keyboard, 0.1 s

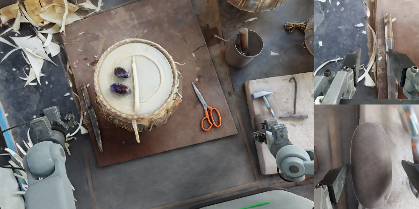R 459 1007 60, 12 90 41, 96 -21 18, 75. L -355 889 109, -17 83 53, 95 0 30, 39. Camera 1081, 0 99 16, 100 0 0

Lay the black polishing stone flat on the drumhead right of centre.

R> d1 f1 x40 L> x1
